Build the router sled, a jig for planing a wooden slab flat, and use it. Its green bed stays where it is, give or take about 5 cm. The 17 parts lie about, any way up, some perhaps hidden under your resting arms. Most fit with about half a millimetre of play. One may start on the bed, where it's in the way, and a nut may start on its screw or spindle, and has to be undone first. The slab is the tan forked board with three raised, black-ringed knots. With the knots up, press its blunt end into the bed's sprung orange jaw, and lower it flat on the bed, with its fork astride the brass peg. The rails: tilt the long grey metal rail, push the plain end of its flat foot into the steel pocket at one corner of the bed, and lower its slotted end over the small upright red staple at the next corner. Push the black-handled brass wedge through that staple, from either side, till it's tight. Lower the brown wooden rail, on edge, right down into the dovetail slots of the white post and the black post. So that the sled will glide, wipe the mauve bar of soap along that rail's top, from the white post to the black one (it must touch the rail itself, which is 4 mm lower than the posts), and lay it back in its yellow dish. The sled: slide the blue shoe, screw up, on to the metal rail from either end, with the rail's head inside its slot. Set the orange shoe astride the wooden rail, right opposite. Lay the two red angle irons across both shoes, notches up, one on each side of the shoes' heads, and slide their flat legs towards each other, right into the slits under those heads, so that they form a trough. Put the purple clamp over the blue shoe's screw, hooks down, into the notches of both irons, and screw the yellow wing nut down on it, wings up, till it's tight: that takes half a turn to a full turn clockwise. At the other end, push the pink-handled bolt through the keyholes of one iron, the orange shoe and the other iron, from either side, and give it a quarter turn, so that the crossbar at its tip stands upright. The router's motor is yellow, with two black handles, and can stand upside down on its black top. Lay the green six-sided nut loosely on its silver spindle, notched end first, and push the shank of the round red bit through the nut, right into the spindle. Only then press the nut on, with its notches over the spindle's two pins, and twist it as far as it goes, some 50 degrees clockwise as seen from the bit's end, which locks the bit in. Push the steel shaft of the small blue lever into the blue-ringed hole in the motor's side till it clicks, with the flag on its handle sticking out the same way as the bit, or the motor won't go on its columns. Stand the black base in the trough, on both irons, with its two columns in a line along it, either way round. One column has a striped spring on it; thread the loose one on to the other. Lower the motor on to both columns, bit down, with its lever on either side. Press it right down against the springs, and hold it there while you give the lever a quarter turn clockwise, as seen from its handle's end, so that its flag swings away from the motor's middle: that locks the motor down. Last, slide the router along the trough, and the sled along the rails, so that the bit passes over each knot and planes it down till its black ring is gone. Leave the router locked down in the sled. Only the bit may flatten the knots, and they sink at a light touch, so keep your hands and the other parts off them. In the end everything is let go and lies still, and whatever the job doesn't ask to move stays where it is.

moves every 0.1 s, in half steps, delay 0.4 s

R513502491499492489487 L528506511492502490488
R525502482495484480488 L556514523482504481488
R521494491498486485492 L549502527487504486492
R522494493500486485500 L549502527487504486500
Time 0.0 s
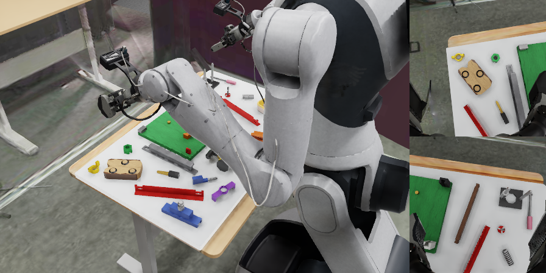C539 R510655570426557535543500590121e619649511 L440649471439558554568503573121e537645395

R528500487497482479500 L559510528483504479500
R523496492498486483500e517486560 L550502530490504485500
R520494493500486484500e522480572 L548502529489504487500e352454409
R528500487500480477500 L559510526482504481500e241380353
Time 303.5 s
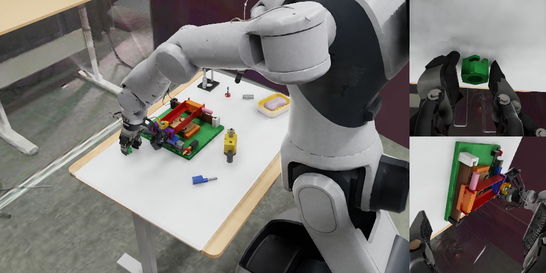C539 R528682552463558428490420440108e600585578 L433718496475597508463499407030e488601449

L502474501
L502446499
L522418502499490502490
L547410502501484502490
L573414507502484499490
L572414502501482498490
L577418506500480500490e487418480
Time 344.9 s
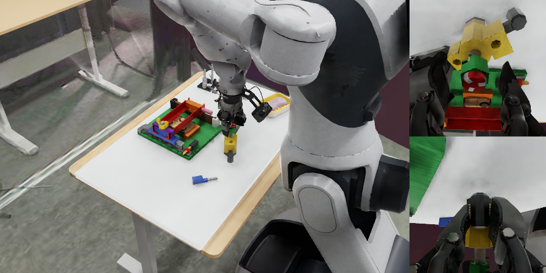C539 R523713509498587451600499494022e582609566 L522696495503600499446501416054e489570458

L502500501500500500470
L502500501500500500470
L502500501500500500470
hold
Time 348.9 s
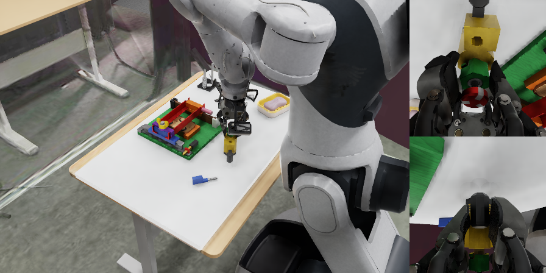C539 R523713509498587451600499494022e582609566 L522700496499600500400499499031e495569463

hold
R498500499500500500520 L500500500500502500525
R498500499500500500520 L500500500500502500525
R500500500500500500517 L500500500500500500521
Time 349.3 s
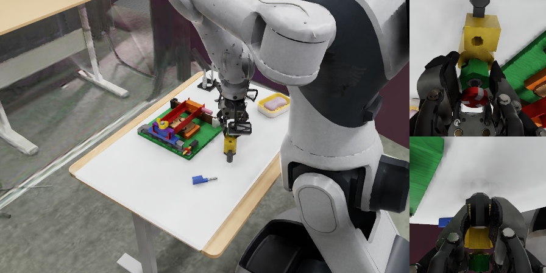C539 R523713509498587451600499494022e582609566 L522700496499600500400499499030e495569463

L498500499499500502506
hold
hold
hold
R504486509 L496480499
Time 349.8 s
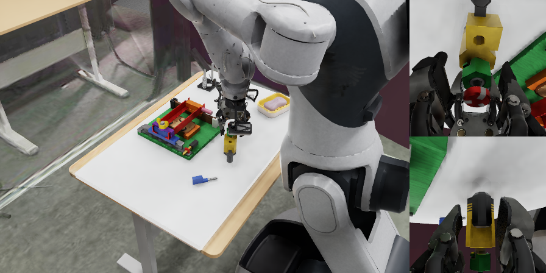C539 R523713509498587451600499494040e581609566 L522700496499600500400499500053e495569463

R504470518 L496460499
R500462525 L498448501e477468477
R499460527 L498448501e474472473
R499476518e499470512 L501468502
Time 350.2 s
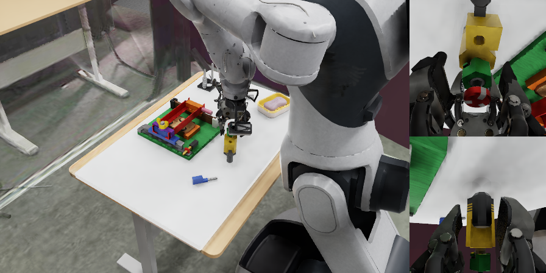C539 R523712509498587451600499495040e582609566 L523699496499600500400499500054e495569463

R498490508e492480506 L499488502
hold
hold
hold
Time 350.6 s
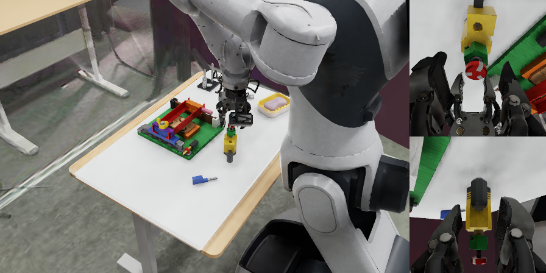C539 R523706513498587450600499494040e584605569 L522691496499600499400499500054e492564460

hold
R493490527507490504514 L477486484508494500540
R486478554513482507514 L456472470516488502540
R477472562514482508509 L448470463516486502540
R481472565516482508500e480448507 L450470462516488502524
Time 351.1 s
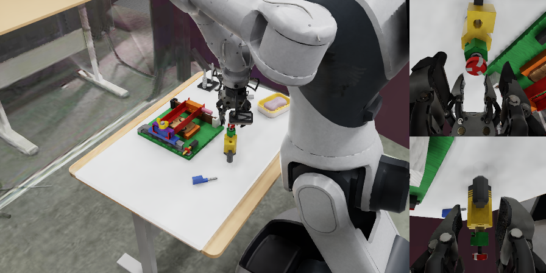C539 R523705513498587451600499494040e583602570 L522690496499600500400499500054e491562459

R482472568516480508500e476442506 L446468461518486503512
R481472565517480507500 L452470463516486502500
R479480565517482507500 L452472461516486502500
R481488565516480508500 L449470460516486502500
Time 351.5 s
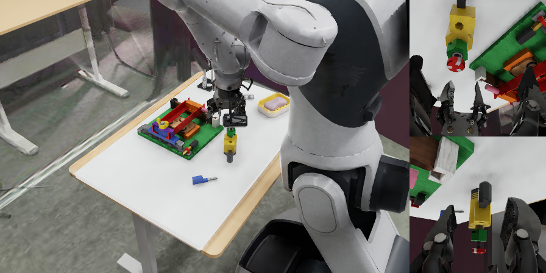C539 R521701522499590457600504506053e582598571 L515685491497599510400498493101e484558450

R483492564516482508500e479460494 L448470462514488502500
R482492561516482508500e475458493 L450470464516488502500
R482490568519478507500 L446468461518486503500
R483492564517480507500 L452472461516486502500
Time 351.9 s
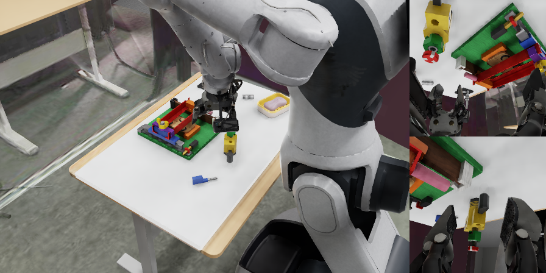C539 R517697535500595468597508521053e578589571 L505679484494597522401498483108e477552436

R481492565517480507500 L473484478508490500500
R482492570516478508500 L492496492
R482492561514482508500
R484492562515482506500
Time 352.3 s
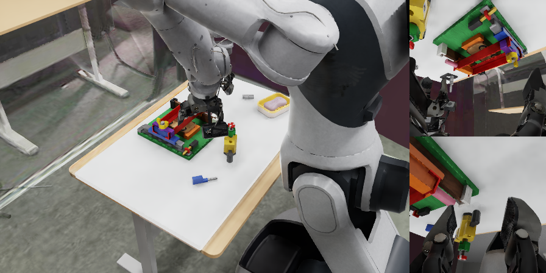C539 R514696547498598479593510536053e575582570 L494672477490594533403499474108e474548421

R480492567517480507500
R484492562517484507500
R484492560516482508500
R483492566516478508500
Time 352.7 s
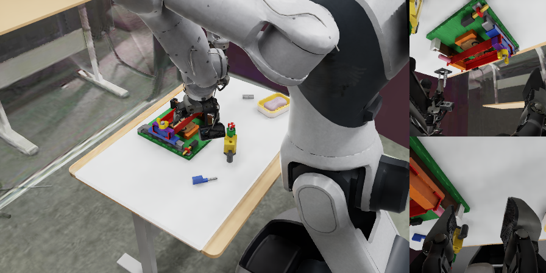C539 R510694560495599489586510550053e573579570 L492671476489593535404499472108e473546416

R486492560515482506500
R484492562515482506500
R484494562514480508500
R486494560515484506500
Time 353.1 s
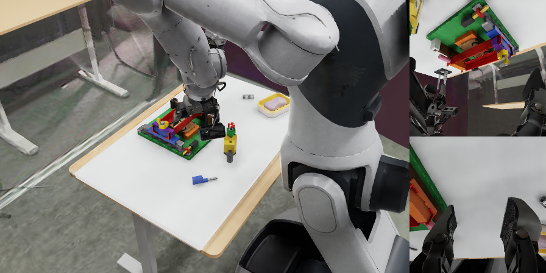C539 R507693572490599499577509563053e571577569 L492671475489593535404499472108e473546416

R493496533510492503500
R493498527507492504500e505510503
R492502529507490504500e505512503
R494504530505494503500
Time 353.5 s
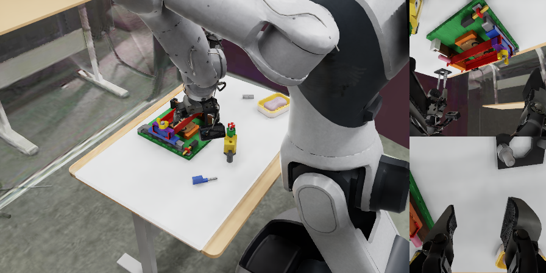C539 R503692584484598507567505574053e571576568 L492671475489593535404500471108e473546416

R496504524506494502500
R497504518506494502500
R496504515504496501500
R498504514504496501500
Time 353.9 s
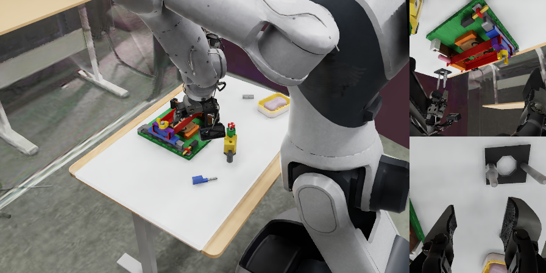C539 R501691590481597512562503579053e571577569 L492671475489593535404499471108e473546416

R498502516504496501500
R498504514504496501500
R499502512
R501502504
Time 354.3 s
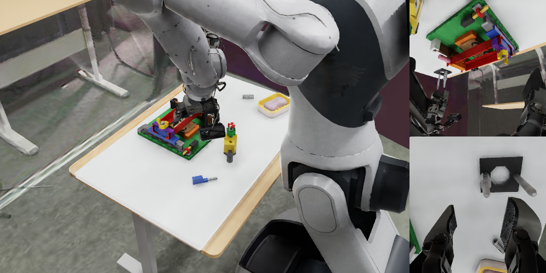C539 R500692594479597514559501581053e571578568 L492671475489593535404499471108e473546416

hold
hold
hold
hold
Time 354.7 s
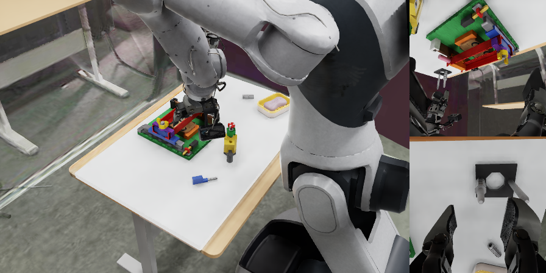C539 R500692596478596516557500582053e570579568 L492671475489593535404499471108e473546416

R504520499500498500481
R507534498500498500481
R507530496500500500488
R502524499
R498522499
R498518499
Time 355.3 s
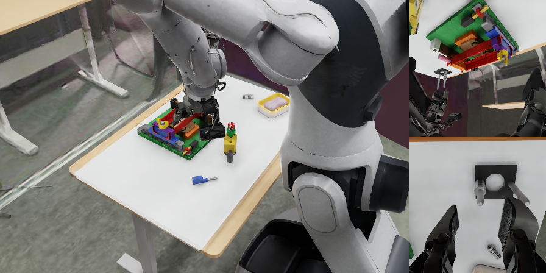C539 R500694596477596516556500583042e570580568 L492671475489593535404499471108e473546416

R494514498
R494512500
R494514498
R494514500
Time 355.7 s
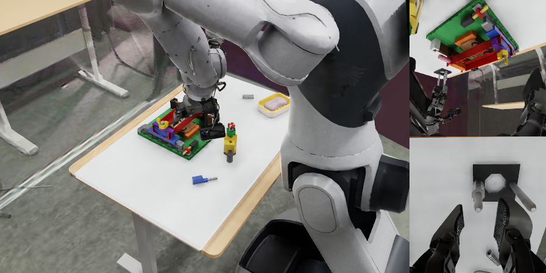C539 R501699596478596516556499583036e569583567 L492671475489593535404499471108e473546416

R494512500
R494512500
R496508499
R497504497498500499464
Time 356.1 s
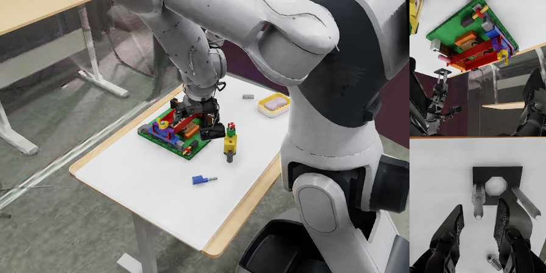C539 R500701596478596516556499583036e568586566 L492671475489593535404499471108e473546416

R497500497498500499464
R496500499499500502477
R498500499499500502490
R498500499500500500490
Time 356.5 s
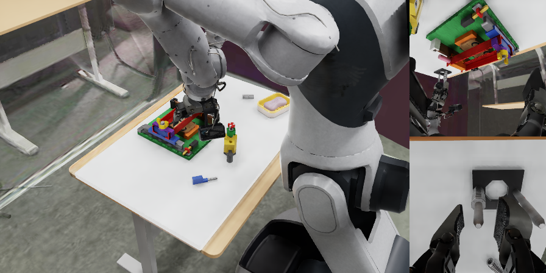C539 R500703597478596516556499583029e567588565 L492671475489593535404499471108e473546416

R498500499500500500490
hold
hold
hold
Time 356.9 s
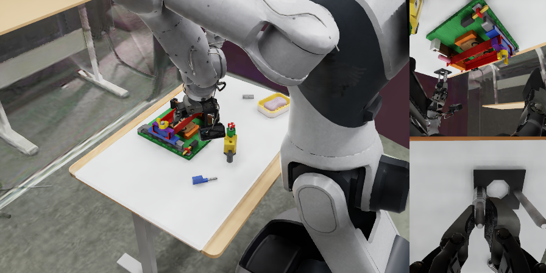C539 R500704597478596516556500583010e567588565 L492671475489593535404499471108e473546416

hold
R499470498
R497442495
R486438476
R479452455
R477464436
R472464435
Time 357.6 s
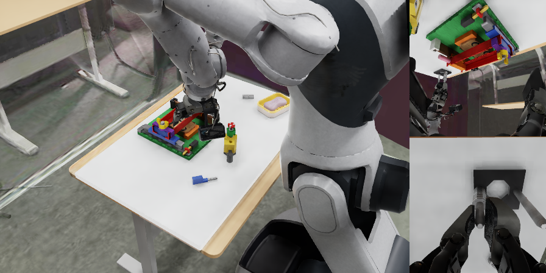C539 R500701595478596515556500583010e567586566 L492671475489593535404499471108e473546416

R472466435e500486500
R472468435e500492500
R472468433
R474468433
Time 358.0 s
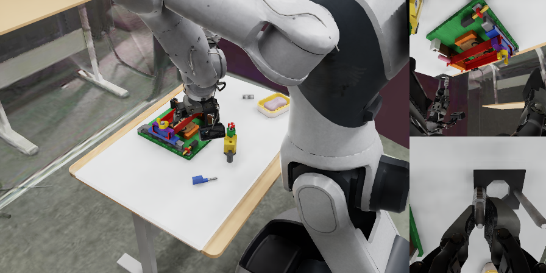C539 R497692587479596516557499582010e568578567 L492671475489593535404499471108e473546416

R472466433
R472466433499500502490
R472468435
R472468433
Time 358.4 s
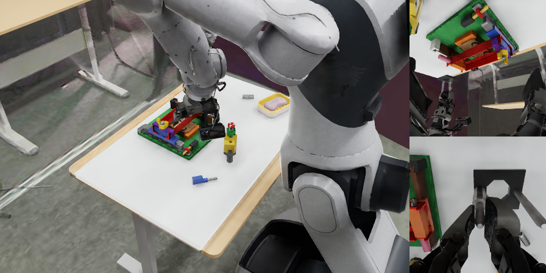C539 R492687574479596516557499582010e567576566 L492671475489593535404499471108e473546416

R473474431
R471480428
R473484429500500500490e475508479
R474494427
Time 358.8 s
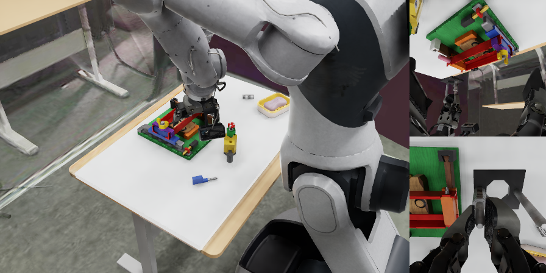C539 R488681561478596516557499582010e564573563 L492671475489593535404499471108e473546416

R472500424
R474502427
R474502427
R474502427
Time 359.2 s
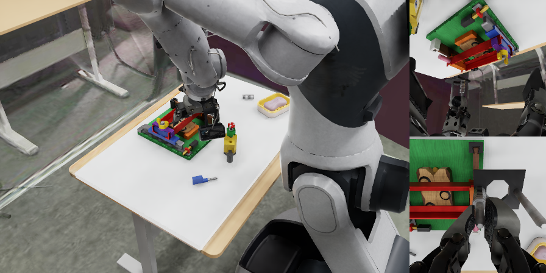C539 R483678548478596516558499582010e559573559 L492671475489593535404499471108e473546416

R477502432e464498455
R483500454e472488464
R485500469502500501490
R484500473
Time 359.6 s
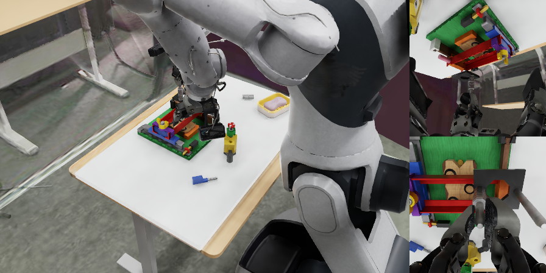C539 R478678534478596516558499582010e553576553 L492671475489593535404499471108e473546416

R488502468
R489502472e481484468
R491500479e481476468
R490496489
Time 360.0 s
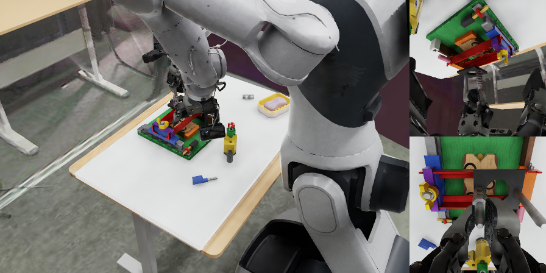C539 R474679525478596516558499582010e548576547 L492671475489593535404499471108e473546416

R492496492
R494500490
R495502488e488482474
R495500486e487478470
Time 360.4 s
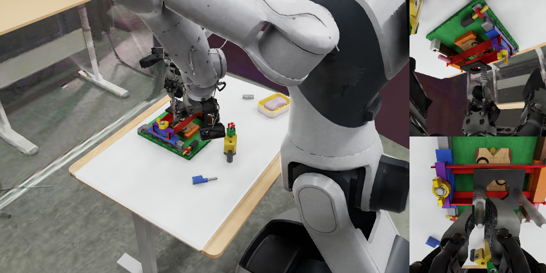C539 R473680519479597515558500581010e545575541 L492671475489593535404499471108e473546416

R494496498
R495496503
R497498503
R497498503
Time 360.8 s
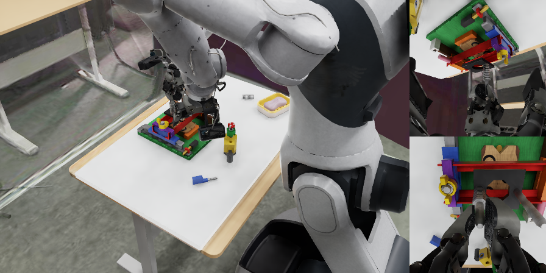C539 R472680516479597515558500581010e543574538 L492671475489593535404499471108e473546416

hold
hold
hold
R500504500
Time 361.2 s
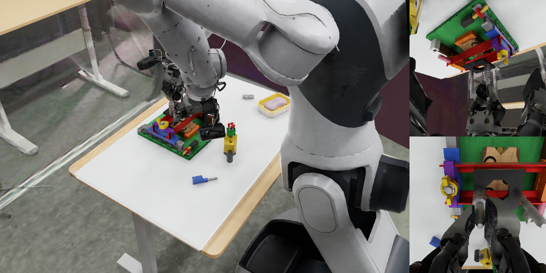C539 R472680516478596516558500582010e542573536 L492671475489593535404499471108e473546416

R501510498
R502514499501500502490
R502516499
R505512497e494492484
R502506499e494488484
R498498506
hold
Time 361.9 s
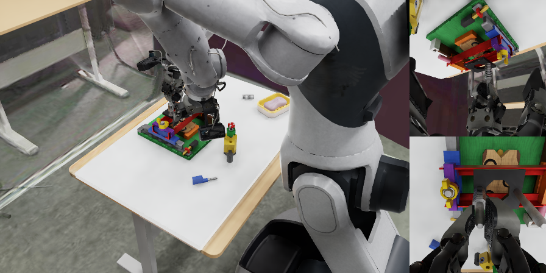C539 R471681516477596517558500582010e542573536 L492671475489593535404499471108e473546416

hold
hold
R500504500
R500508500
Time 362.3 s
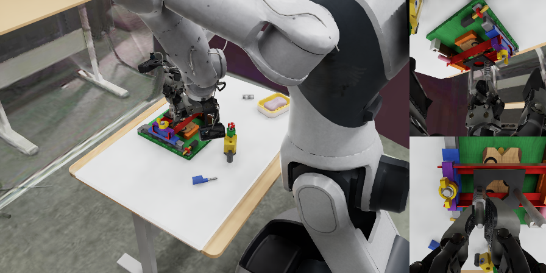C539 R472682516477596516558500582010e541573534 L492671475489593535404499471108e473546416

R500510500
R500510500
R500510500
R502512501e495500488
R502512501e495500486
R499510502
R498506499
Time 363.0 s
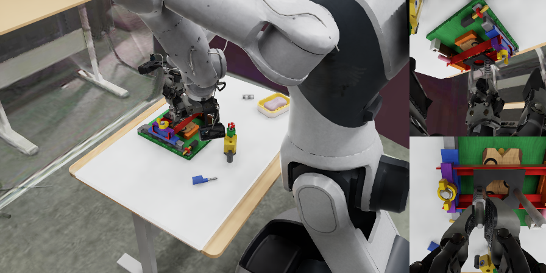C539 R472684516477596516558500581010e541573534 L492671475489593535404499471108e473546416

hold
hold
hold
R500506500
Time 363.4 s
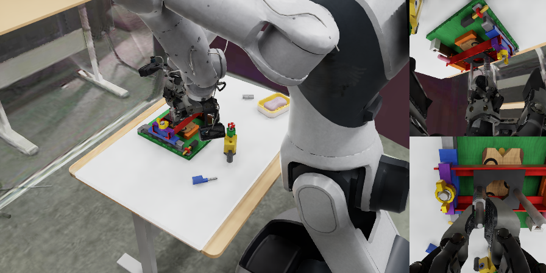C539 R472686516477596516558500582010e541574532 L492671475489593535404499471108e473546416

R500510500
R500510500
R500510500
R500512500
R502510501
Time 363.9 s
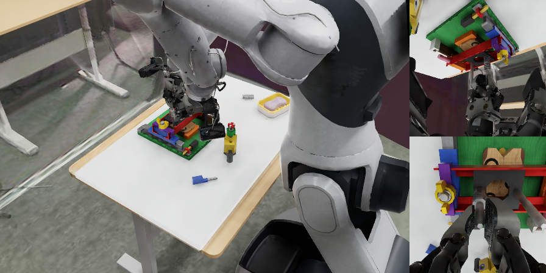C539 R472687516477596516558500581010e540574532 L492671475489593535404499471108e473546416

R500510500
R500508500
R500506500
hold
